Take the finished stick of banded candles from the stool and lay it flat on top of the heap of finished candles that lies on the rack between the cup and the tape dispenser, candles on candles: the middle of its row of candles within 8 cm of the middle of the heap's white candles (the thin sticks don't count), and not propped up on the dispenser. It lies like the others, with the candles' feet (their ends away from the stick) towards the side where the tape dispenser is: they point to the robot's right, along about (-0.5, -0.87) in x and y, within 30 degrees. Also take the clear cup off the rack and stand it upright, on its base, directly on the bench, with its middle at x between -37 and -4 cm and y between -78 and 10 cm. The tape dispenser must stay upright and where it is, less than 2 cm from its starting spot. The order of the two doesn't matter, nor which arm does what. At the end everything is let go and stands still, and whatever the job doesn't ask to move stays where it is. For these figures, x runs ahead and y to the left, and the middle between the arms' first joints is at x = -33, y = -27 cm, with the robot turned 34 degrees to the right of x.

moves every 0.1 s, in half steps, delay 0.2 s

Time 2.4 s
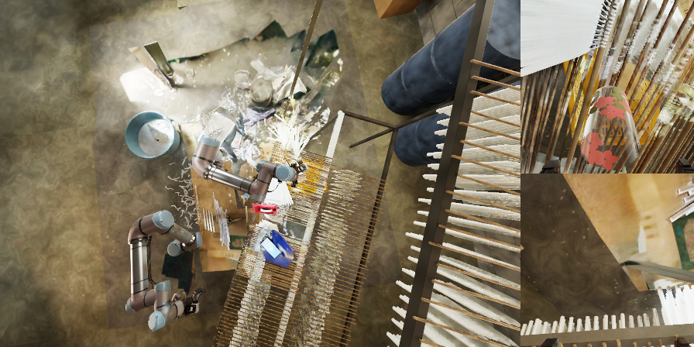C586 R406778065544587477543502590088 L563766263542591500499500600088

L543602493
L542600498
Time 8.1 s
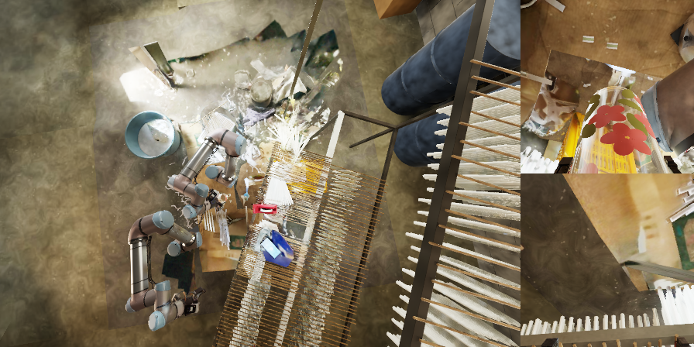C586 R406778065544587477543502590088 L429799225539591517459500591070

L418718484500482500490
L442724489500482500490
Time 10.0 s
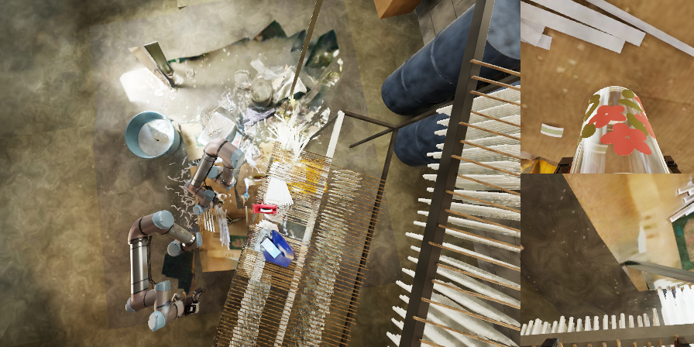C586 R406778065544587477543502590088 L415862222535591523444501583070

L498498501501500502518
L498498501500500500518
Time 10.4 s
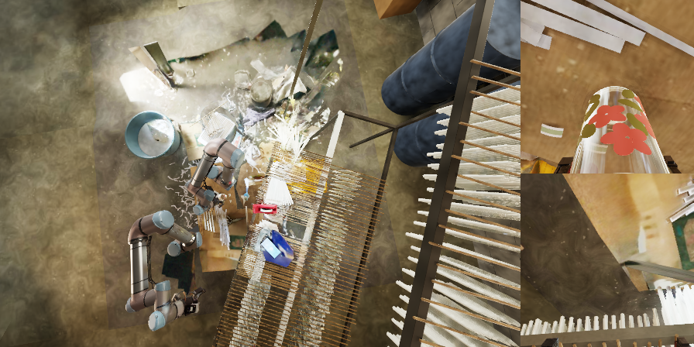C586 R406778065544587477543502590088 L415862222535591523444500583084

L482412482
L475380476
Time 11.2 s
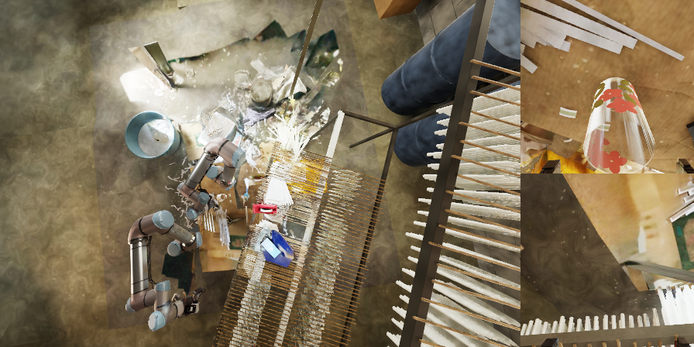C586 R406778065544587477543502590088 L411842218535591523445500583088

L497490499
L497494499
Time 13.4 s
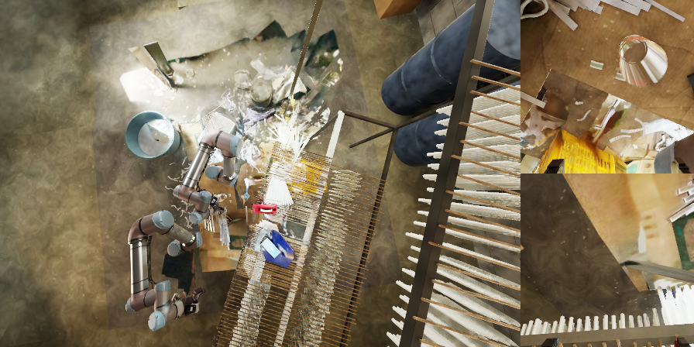C586 R406778065544587477543502590088 L433809218530593521444500583081

L669390617494500507500
L668412636494500507495
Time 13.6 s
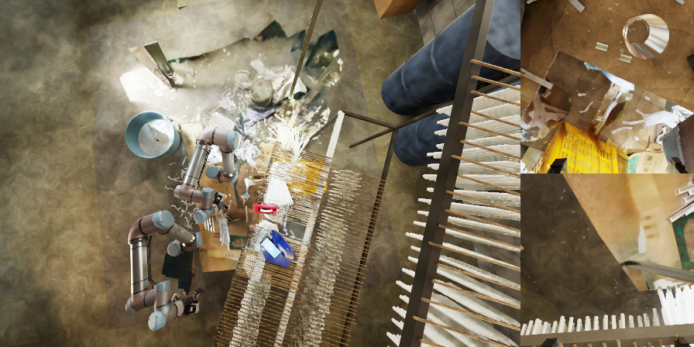C586 R406778065544587477543502590088 L443800223529594520444500583077

L666428650494500507495
L655446666494500507494
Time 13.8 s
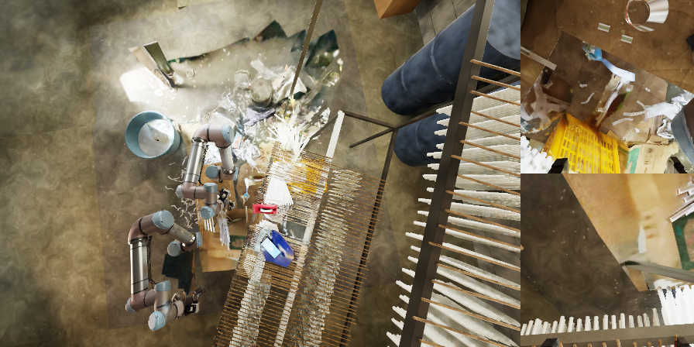C586 R406778065544587477543502590088 L453794230527594519444500583076

L645458678494500507495
L626470695494500507494
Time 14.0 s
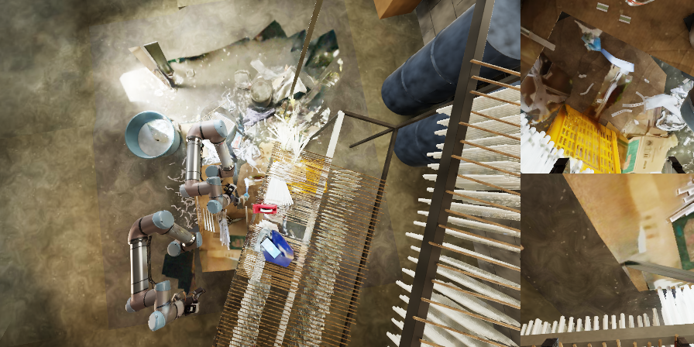C586 R406778065544587477543502590088 L465789241525595517444500583073

L607478707495500509495
L581490718496500506494
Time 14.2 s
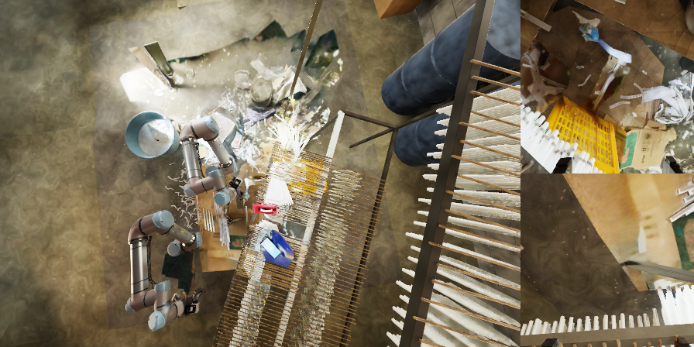C586 R406778065544587477543502590088 L472788249524596516444500583071

L559498727497500503494
L532506731499500503494
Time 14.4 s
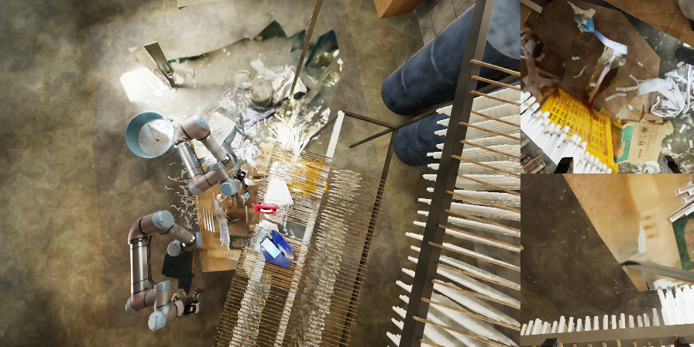C586 R406778065544587477543502590088 L479786265522596515444500583068

L510516734500500500495
L485522733500500500494
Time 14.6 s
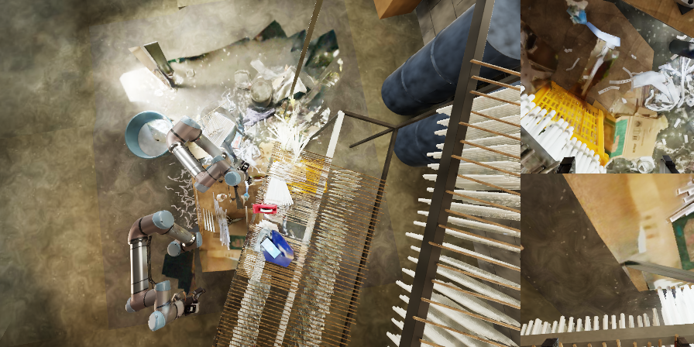C586 R406778065544587477543502590088 L482786275521597515444500583066

L468528732500500500495
L449534729500500500495
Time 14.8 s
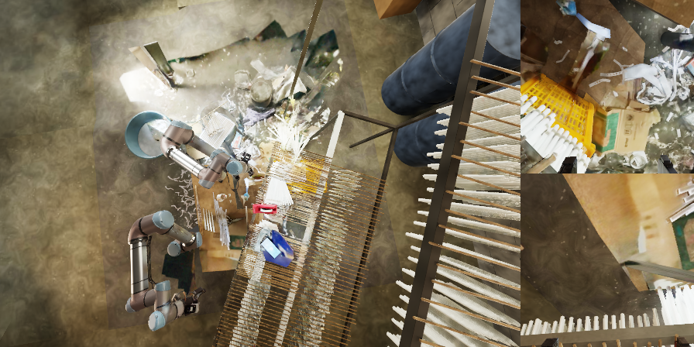C586 R406778065544587477543502590088 L482787289521597514444500583064

L438538727
L427542722500498500495
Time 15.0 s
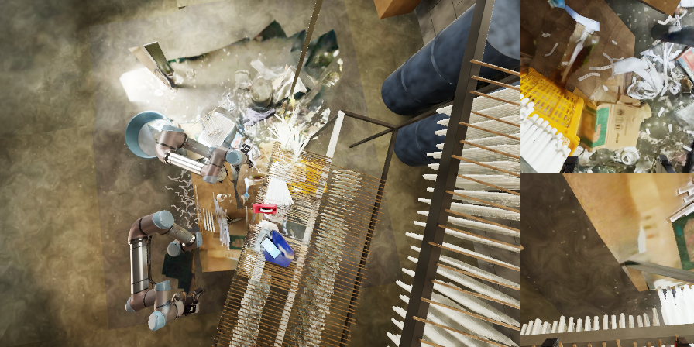C586 R406778065544587477543502590088 L479789307521597514444500583061

L419546719
L409552715502498499495
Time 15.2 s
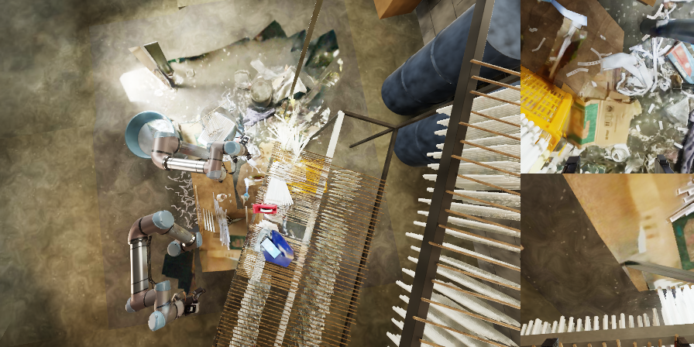C586 R406778065544587477543502590088 L475792320521597514444500583059

L403556711502500499495
L397562707502500499494
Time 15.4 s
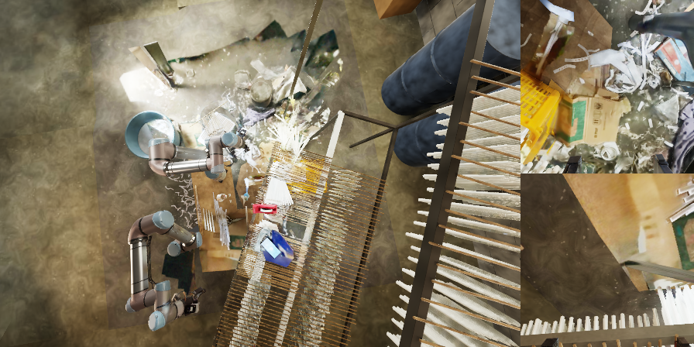C586 R406778065544587477543502590088 L471794333521597515443500582057

L391564703500500500495
L384570697500500500494
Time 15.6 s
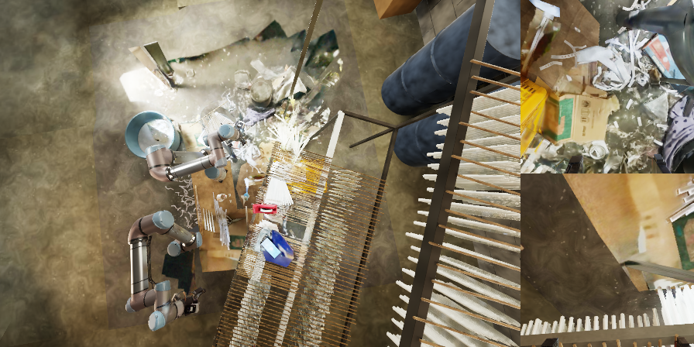C586 R406778065544587477543502590088 L466797342521597515443500582055

L378574693500500500495
L371578687500500500495
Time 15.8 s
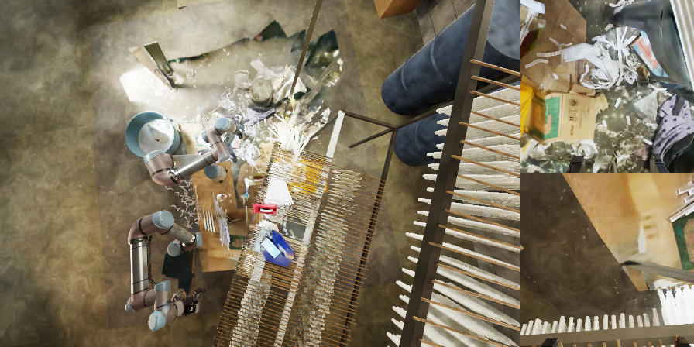C586 R406778065544587477543502590088 L460800354521597515443500582052

L367582682
L361586676500498500495
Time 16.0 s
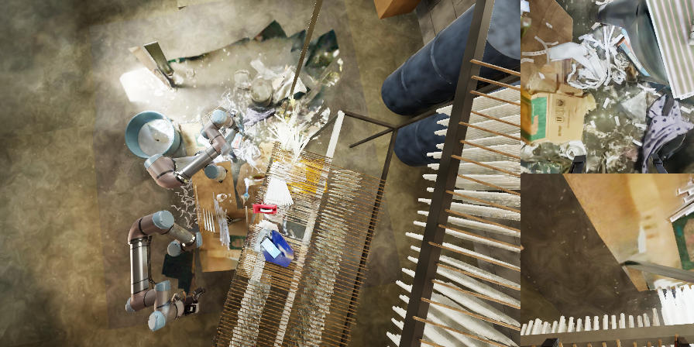C586 R406778065544587477543502590088 L451806369521597515443500582050

L359588673
L355590668500498500495
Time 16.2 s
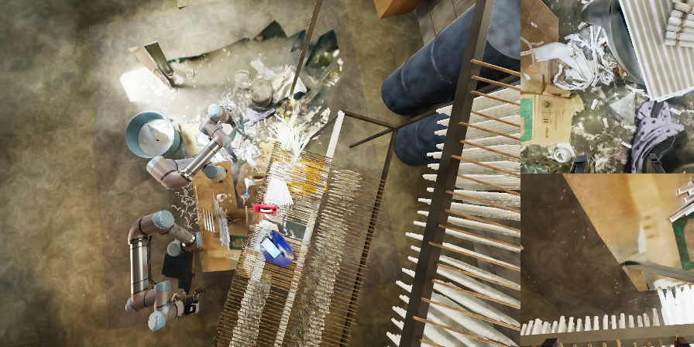C586 R406778065544587477543502590088 L443811379521597515443500582048

L351592663500500500495
L347596660500500500494
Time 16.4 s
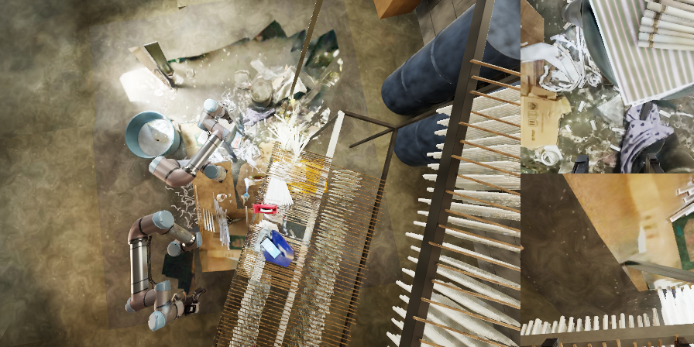C586 R406778065544587477543502590088 L437815387521597515443500582046

L346596656
L345598654500500500494
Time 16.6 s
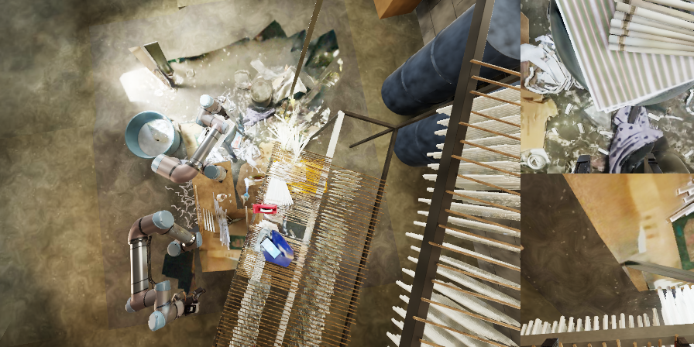C586 R406778065544587477543502590088 L429820397521597515443500582044

L346598652
L359590640
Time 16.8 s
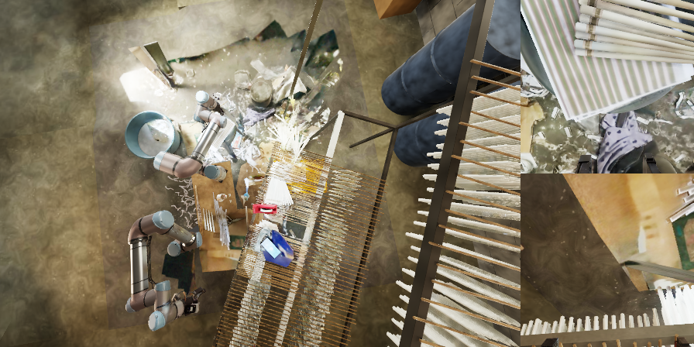C586 R406778065544587477543502590088 L420826406521597515443500582041

L369584629
L394568604
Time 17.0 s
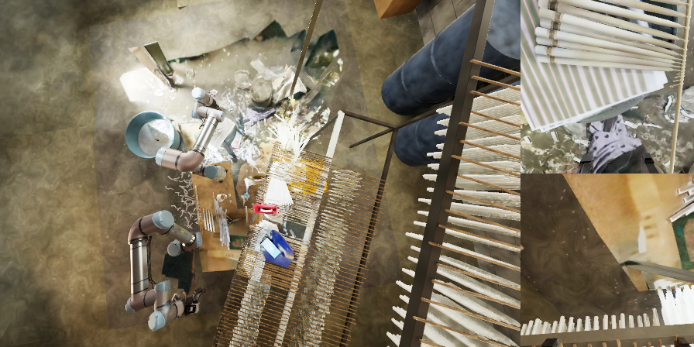C586 R406778065544587477543502590088 L409833417521597515443500582038

L415554583
L442538554
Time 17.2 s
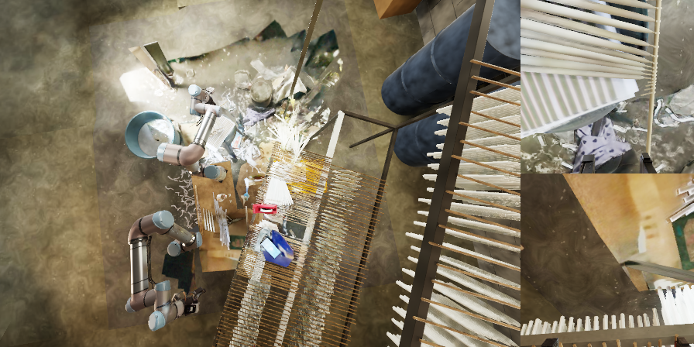C586 R406778065544587477543502590088 L402837424521597515443500582038

L464524534
L482514518
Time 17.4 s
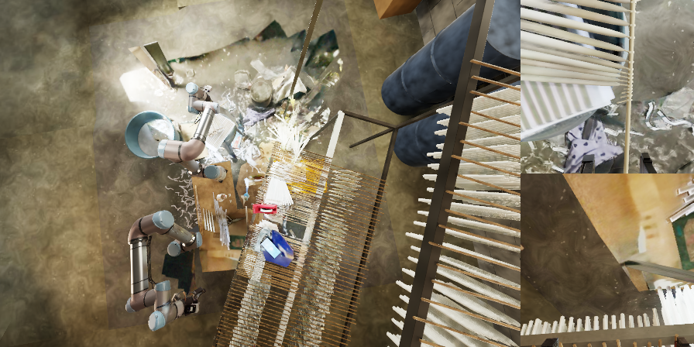C586 R406778065544587477543502590088 L398840428521597515443500582038

L490508508
L495504504
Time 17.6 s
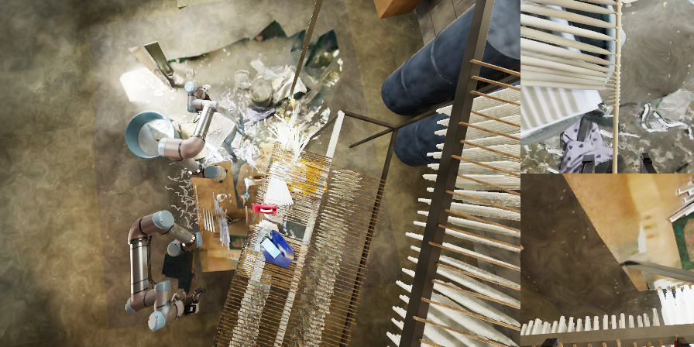C586 R406778065544587477543502590088 L397841429521597515443500582038

L496502502
hold
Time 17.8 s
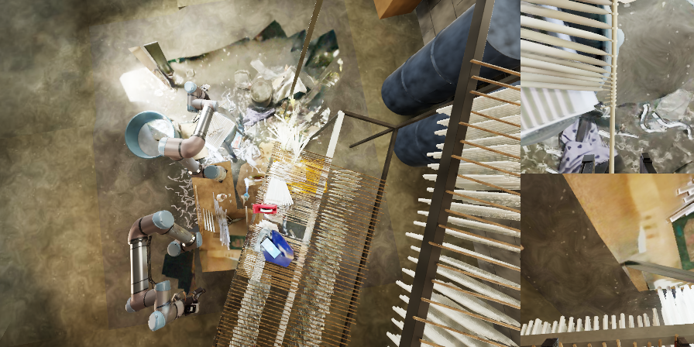C586 R406778065544587477543502590088 L396841430521597515443500582038

hold
L501524502
L506546504
L510578504
L517604504
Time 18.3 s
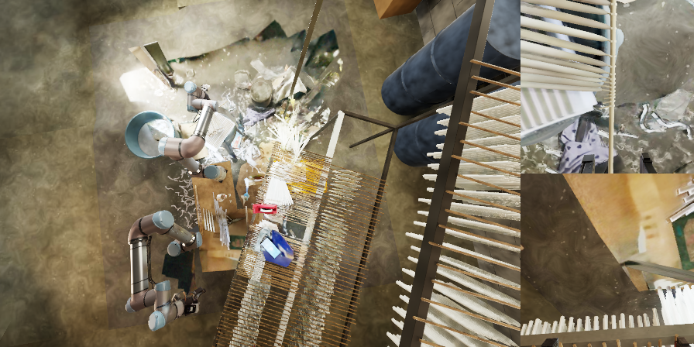C586 R406778065544587477543502590088 L396842430521597515443500582038

L519608505
L518606506
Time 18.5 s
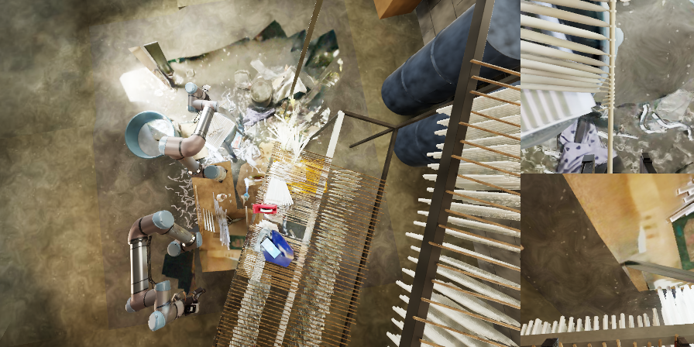C586 R406778065544587477543502590088 L397848430521597515443500582038

L518596506
L516588507
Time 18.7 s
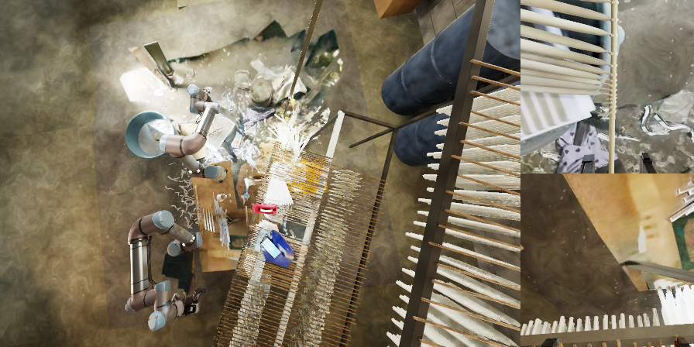C586 R406778065544587477543502590088 L398855431521597515443500582038

L514576507
L514570507
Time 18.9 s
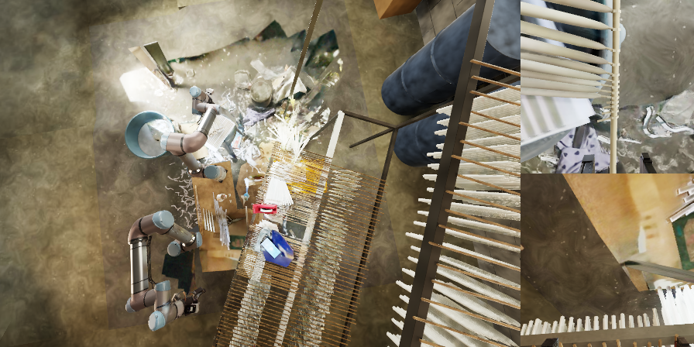C586 R406778065544587477543502590088 L399860431521597515443500582038

L510550504
L507534501
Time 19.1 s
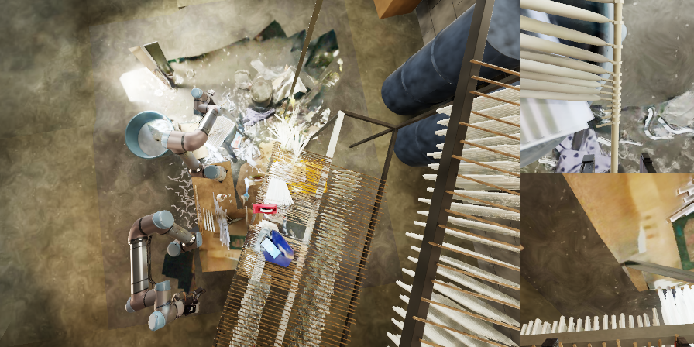C586 R406778065544587477543502590088 L400863432521597515443500582038

L504520500
L502512499
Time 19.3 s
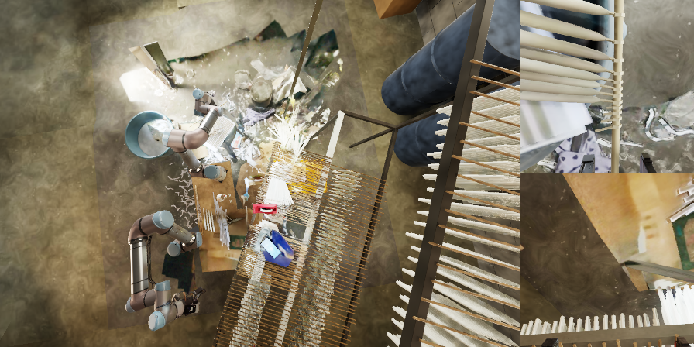C586 R406778065544587477543502590088 L401866432521597515443500582038

L502506499
L501504497
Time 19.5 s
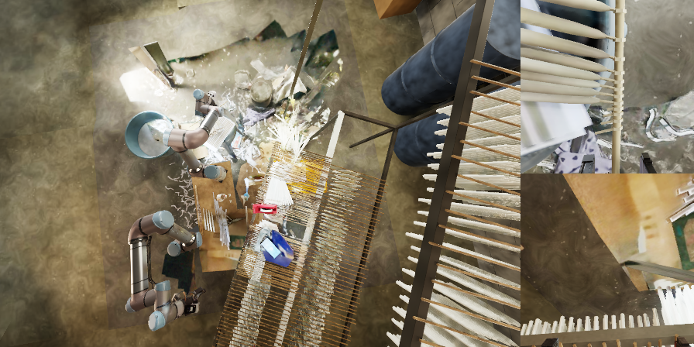C586 R406778065544587477543502590088 L401867432521597515443500582038

L499504498
hold
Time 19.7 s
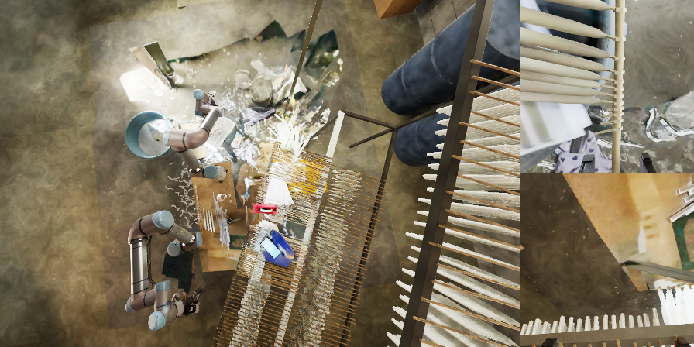C586 R406778065544587477543502590088 L401868432521597515443500582038

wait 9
L502498499500500500462
L502498499500500500462
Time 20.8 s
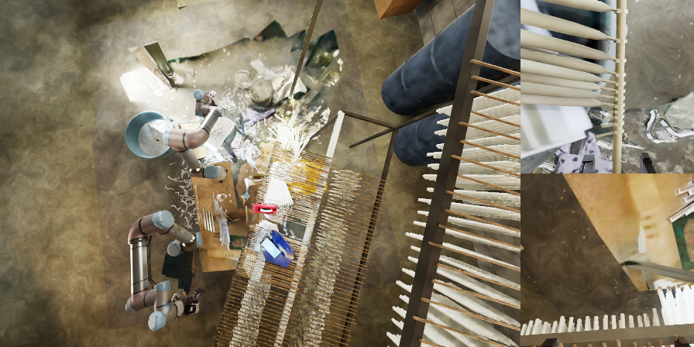C586 R406778065544587477543502590088 L401868432521597515443500582038

L502498499500500500462
L503498501
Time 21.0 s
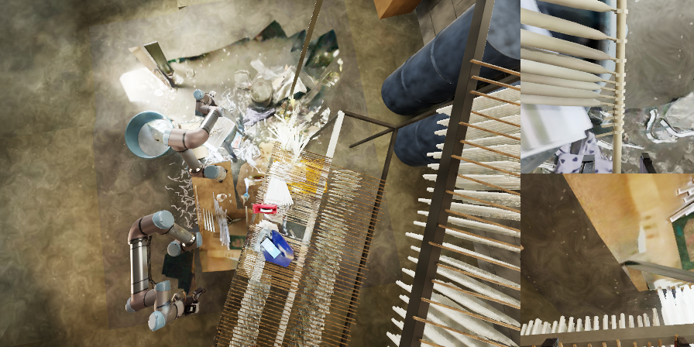C586 R406778065544587477543502590088 L401868432521597515443500582038

L501498502500500500472
L500498500500500500487
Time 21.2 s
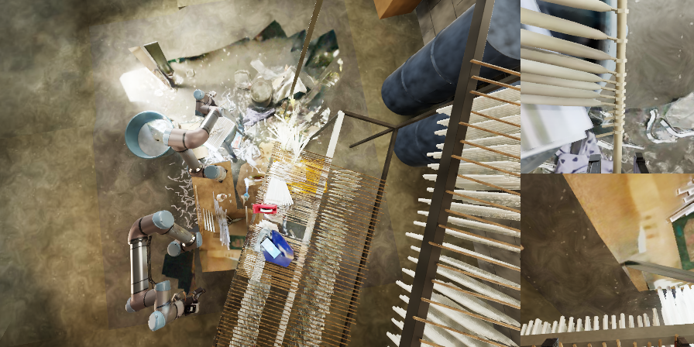C586 R406778065544587477543502590088 L401868432521597515443500582011

L500498500500500500492
L500498500500500500492
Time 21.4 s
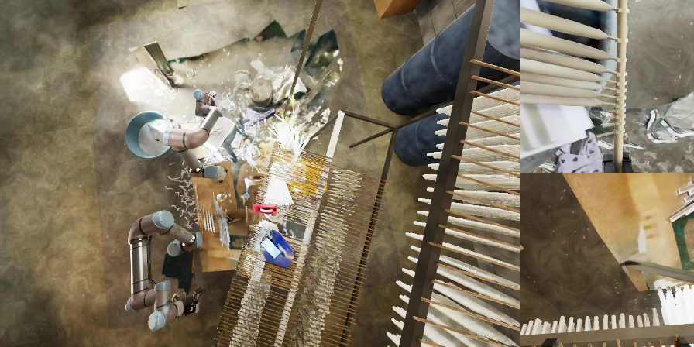C586 R406778065544587477543502590088 L401868432521597515443500582008

L500498500500500500492
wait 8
L502468504512500497492
L502436504524500495492
L502380504547500487492
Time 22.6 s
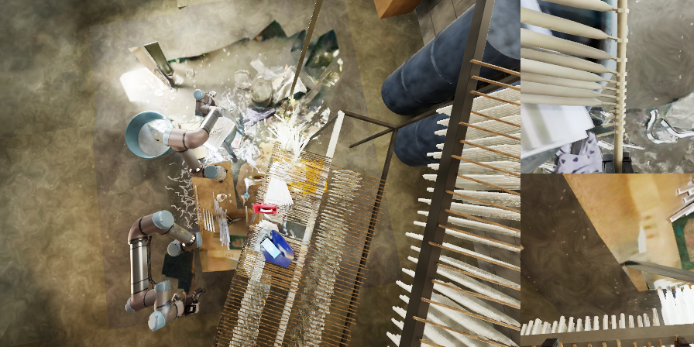C586 R406778065544587477543502590088 L401867432521597515443500582008

L503334501564500482492
L499292498581500477492
